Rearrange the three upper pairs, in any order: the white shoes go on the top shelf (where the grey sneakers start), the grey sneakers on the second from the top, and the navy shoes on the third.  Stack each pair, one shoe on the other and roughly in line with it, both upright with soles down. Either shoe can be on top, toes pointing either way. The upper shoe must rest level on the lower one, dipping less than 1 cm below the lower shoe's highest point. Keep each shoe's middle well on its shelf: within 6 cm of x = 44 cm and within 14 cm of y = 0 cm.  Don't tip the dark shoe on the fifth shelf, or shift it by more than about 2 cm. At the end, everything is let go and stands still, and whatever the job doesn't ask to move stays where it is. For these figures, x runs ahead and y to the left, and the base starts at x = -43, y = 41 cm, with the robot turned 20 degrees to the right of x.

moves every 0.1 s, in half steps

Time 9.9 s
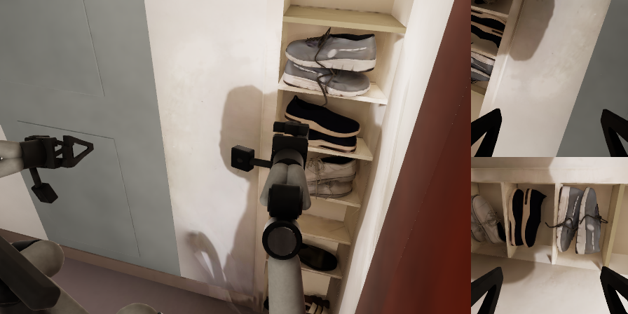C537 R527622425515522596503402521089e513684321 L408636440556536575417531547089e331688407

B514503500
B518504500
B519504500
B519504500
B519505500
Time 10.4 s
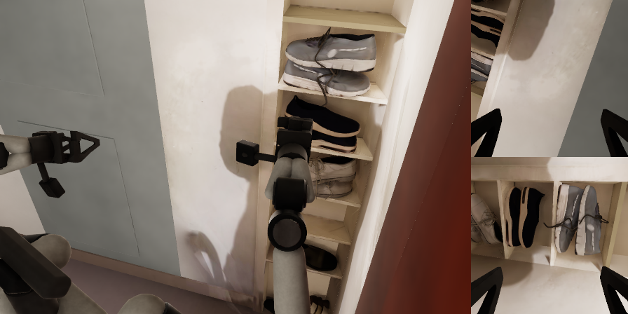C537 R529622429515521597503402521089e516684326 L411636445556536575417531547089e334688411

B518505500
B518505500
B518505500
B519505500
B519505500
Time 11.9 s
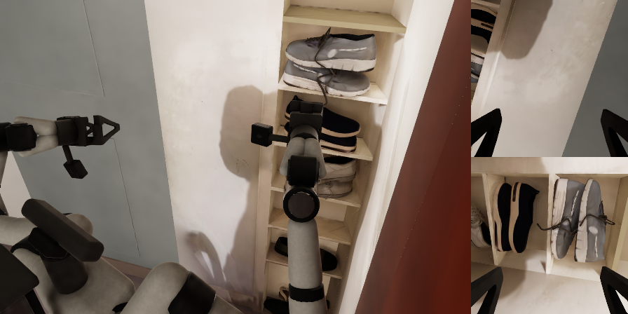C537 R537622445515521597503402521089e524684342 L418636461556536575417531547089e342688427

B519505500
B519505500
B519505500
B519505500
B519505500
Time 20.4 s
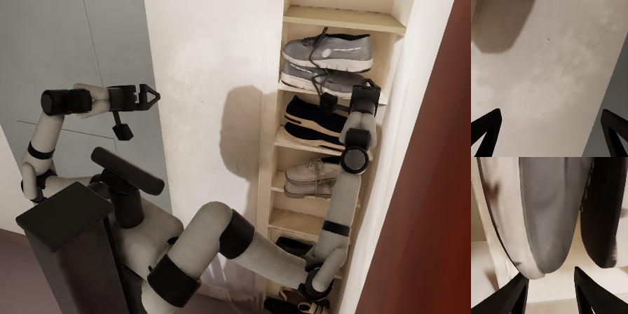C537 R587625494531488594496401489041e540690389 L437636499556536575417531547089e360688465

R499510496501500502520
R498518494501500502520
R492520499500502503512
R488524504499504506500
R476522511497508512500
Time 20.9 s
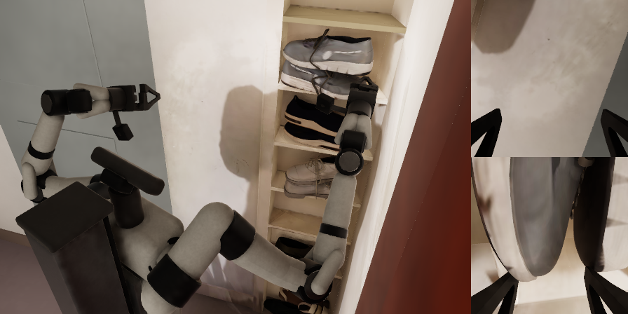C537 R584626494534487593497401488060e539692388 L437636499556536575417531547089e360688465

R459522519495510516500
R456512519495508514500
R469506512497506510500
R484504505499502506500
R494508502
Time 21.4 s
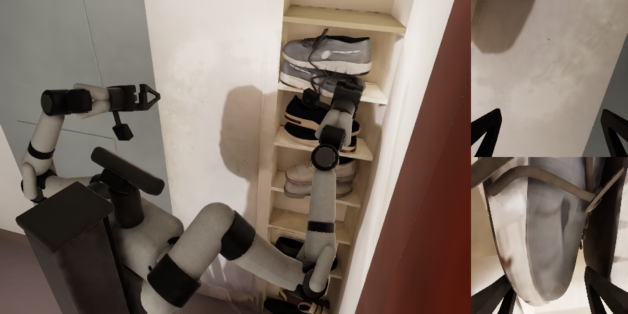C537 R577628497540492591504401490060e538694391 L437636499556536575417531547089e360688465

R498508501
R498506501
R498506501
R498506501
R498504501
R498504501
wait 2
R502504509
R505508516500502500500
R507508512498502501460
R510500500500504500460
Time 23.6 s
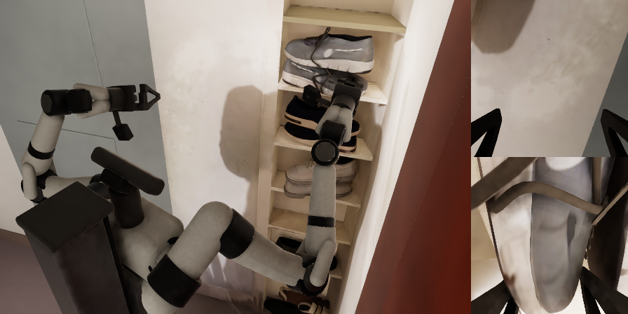C537 R578628500540496591506400493052e538692393 L437636499556536575417531547089e360688465

R498480491
R498480491
R498478491
R495482494
R495488496
R499494498
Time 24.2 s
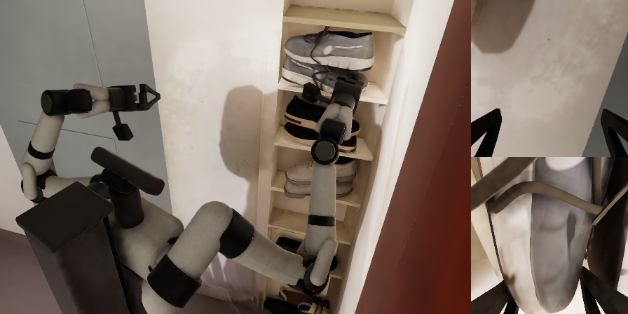C537 R578625499540494591505401491052e538692393 L437636499556536575417531547089e360688465

hold
hold
hold
R503504500
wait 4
R501502484
R503500468500498500490
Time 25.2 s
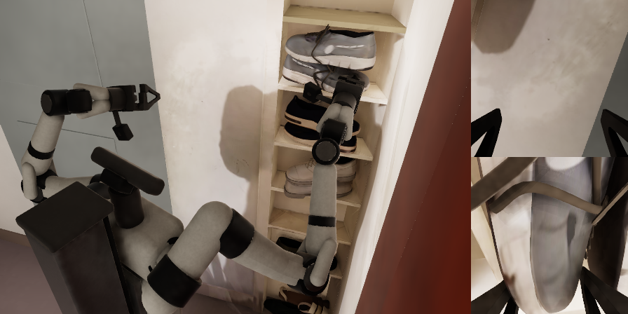C537 R578623496540492591506401489052e538692392 L437636499556536575417531547089e360688465

R492504443499484498490
R478516436497472500490
R479498446496476501490
R484476467494482502490
R487426487496488498490
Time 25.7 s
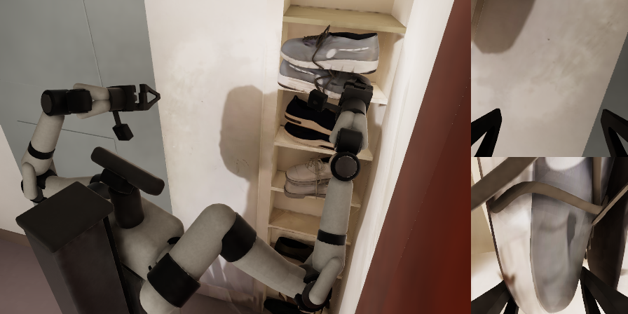C537 R575618484525493597509401491052e539692386 L437636499556536575417531547089e360688465

R496384495
R493362500
R490362503
R494370505
R498376504497502500490
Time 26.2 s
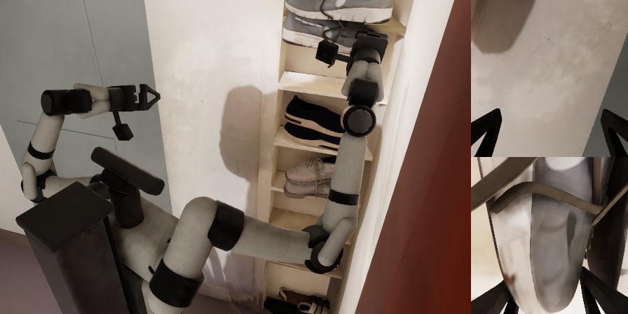C537 R577586483524493597508401491052e542668392 L437636499556536575417531547089e360688465

R501410524499512498490
R505438542499520498490
R513480563497528500490
R522502569498534501490
R516512553500528500490
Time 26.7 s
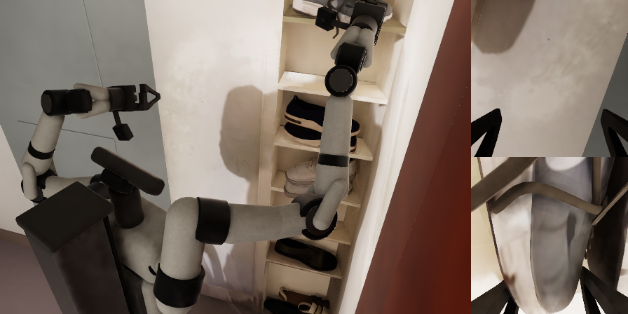C537 R580576494544494589506401490052e538652400 L437636499556536575417531547089e360688465

R506514538499518498490
R504518515500510497490
R504524502
R503522500
R510518500
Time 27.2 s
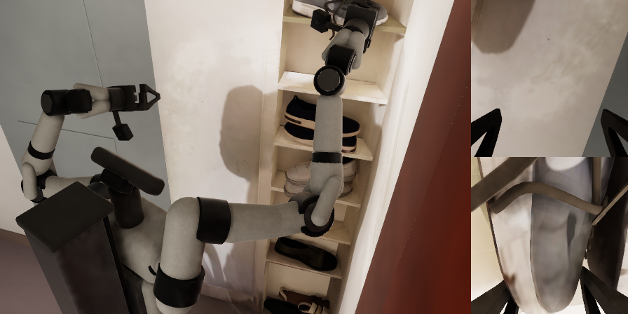C537 R580579498548493587505401489052e537654402 L437636499556536575417531547089e360688465

R512510499498504501519
R509508498497504500519
R507510500497502500516
R505514504
R502516506
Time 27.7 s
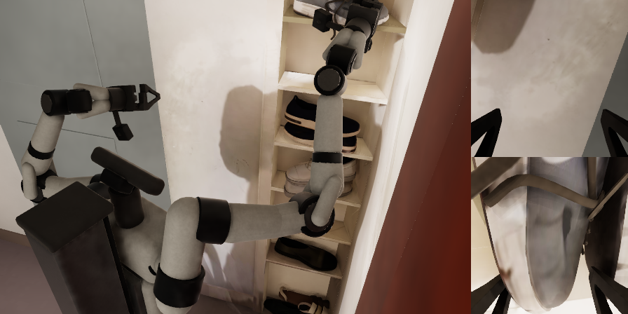C537 R581578497549492587504401488068e538654402 L437636499556536575417531547089e360688465

R501510504
R501508504
R500508503
R500506503
R500504503
R500504503
hold
R498504501
hold
R501504502
R501504502
hold
R493502488
R486502475
R478502451
R476502433
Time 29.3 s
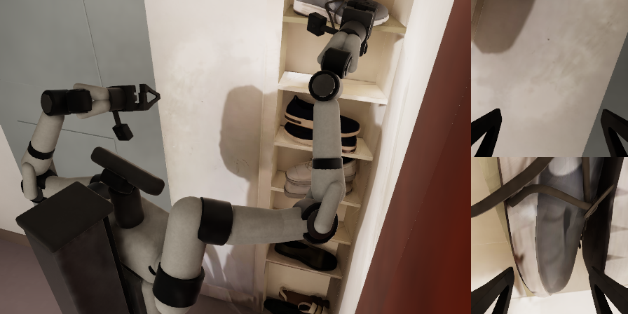C537 R576578492549492587502401490068e539657398 L437636499556536575417531547089e360688465

R477530447
R481560469500498503500
R487608493496494505500
R490630497496494505500
R488640501497494502460
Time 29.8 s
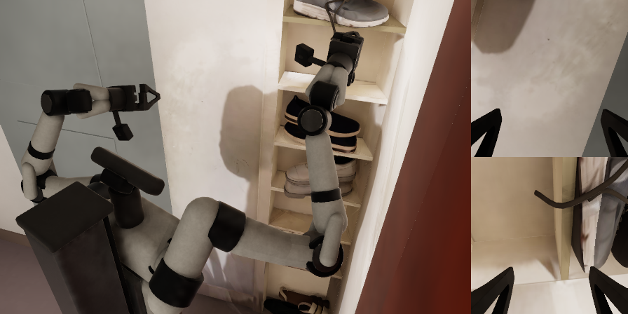C537 R569597486546493589502400491062e542674389 L437636499556536575417531547089e360688465

R487642503497492502460
R487640500497492502460
R484642499497492502473
R480640500498492501489
R483640501497494500500
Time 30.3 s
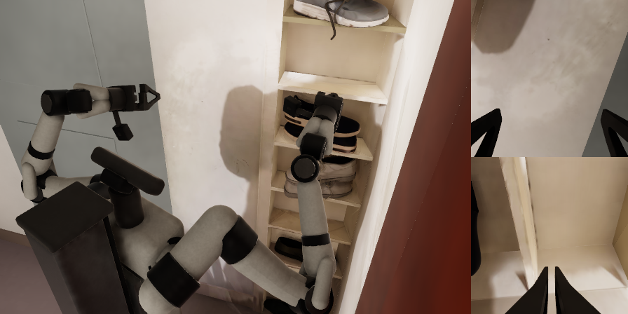C537 R563631487539495592503400493006e538697379 L437636499556536575417531547089e360688465

R484640499497494500500
R480640500497494500500
R478642501497494500500
R477640503497492500500
R480640500497492500500
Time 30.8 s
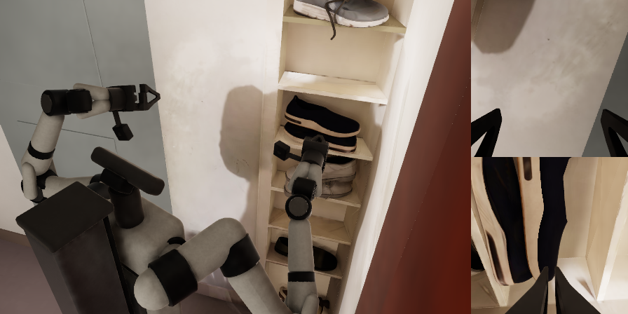C537 R558665488533496594502400495006e528714367 L437636499556536575417531547089e360688465

R482640499496494498500
R482642499494494499500
R482642499496494501500
R479640499497492500500e460530475
R479640499497492500500
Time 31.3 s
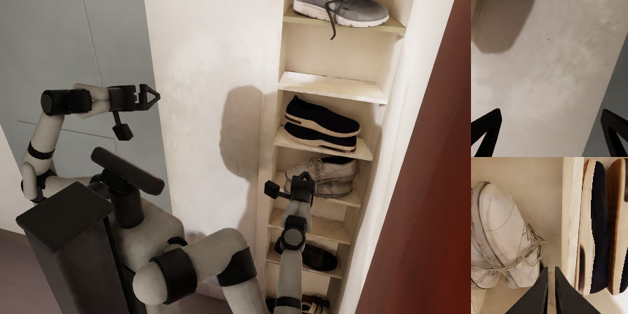C537 R552699488526499597500400499006e519721359 L437636499556536575417531547089e360688465

R482636499497494500500
R480630500497494500500
R483610511
R486592521500496500500
R487548533
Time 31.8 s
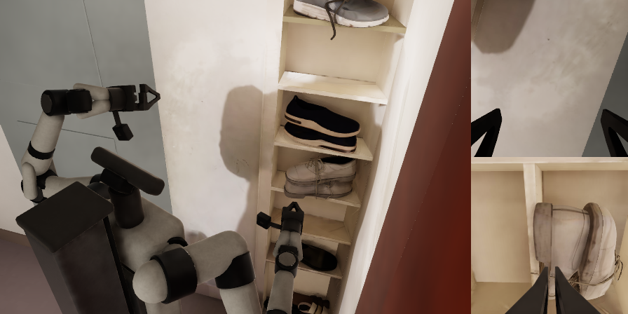C537 R546731490521503598501400503006e513726359 L437636499556536575417531547089e360688465

R499512538
R504482528506500498500
R506484511
R506496501
R503498500
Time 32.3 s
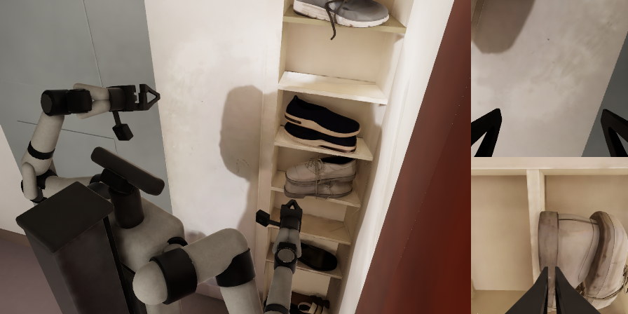C537 R546731494520502598500400502006e513727364 L437636499556536575417531547089e360688465

R503496500
R503496500
hold
R504494512
R505490524
R504488538
R499492544
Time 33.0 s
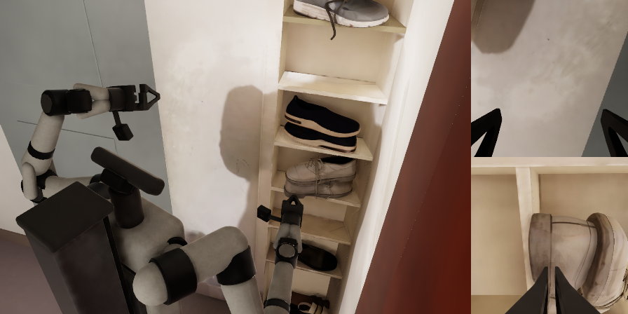C537 R547729499521501598501400500006e514727368 L437636499556536575417531547089e360688465

R496498544
R497498542
R497498542
R497500542
R496500541
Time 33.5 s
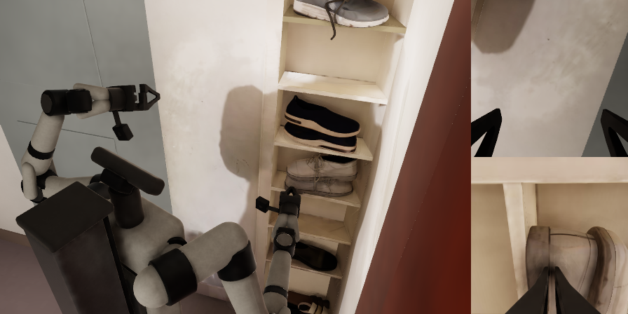C537 R546729509520500598501400500006e514727378 L437636499556536575417531547089e360688465

R496502541
R498500537
R498500534
R500500500
R502500470
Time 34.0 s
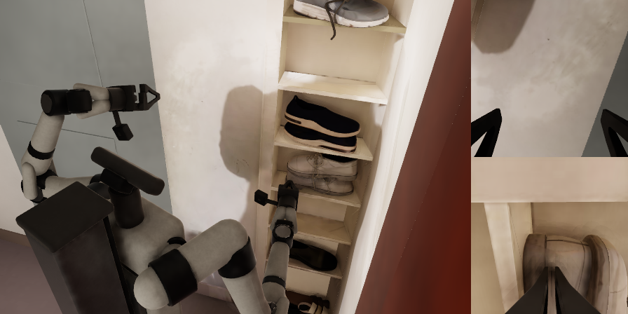C537 R545726514519499598500400499006e514727383 L437636499556536575417531547089e360688465

R525504443496504505500
R548520428492510516500
R580526433491514525500
R597526449490516530500
R612524455490516533540
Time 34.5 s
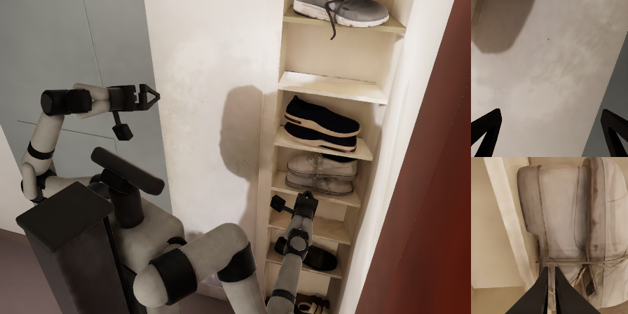C537 R563728500529507595518402502012e515726374 L437636499556536575417531547089e360688465

R610516456490516533540
R596516461492514529540
R590508466494512525540
R567504476495506514539
R548502483496502505524
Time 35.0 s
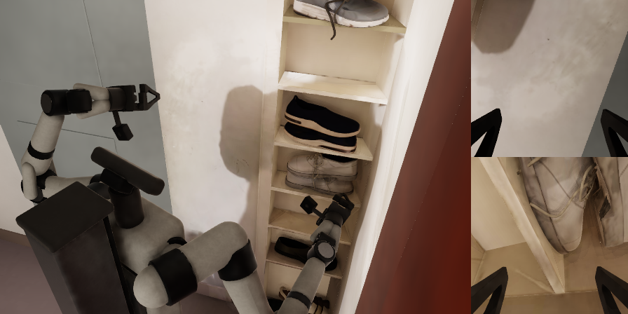C537 R584731492536519592538407504083e519724373 L437636499556536575417531547089e360688465

R521502494497500502509
R508502497
hold
R504500499
R504500499
hold
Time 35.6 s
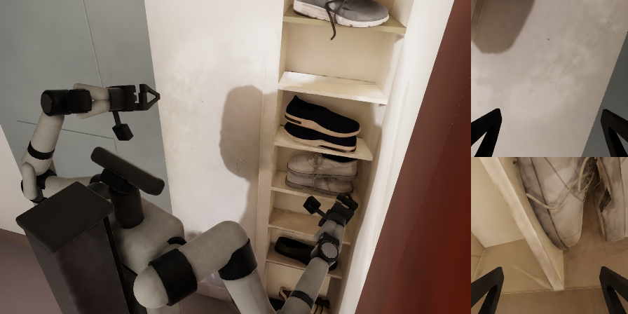C537 R586731492535520591538408505088e520723374 L437636499556536575417531547089e360688465

hold
hold
hold
R504502502499500496494
R506502505497502490494
R512504509493502480500
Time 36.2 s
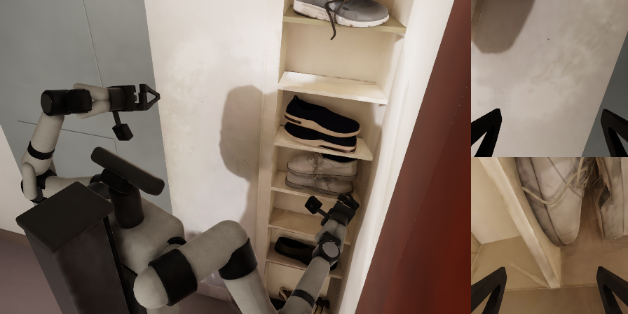C537 R587731492537520591535406507082e521722374 L437636499556536575417531547089e360688465

R511504514491502475500
R511504511491502479500
R509502508492502483500
R504502505495502491500
R501504502
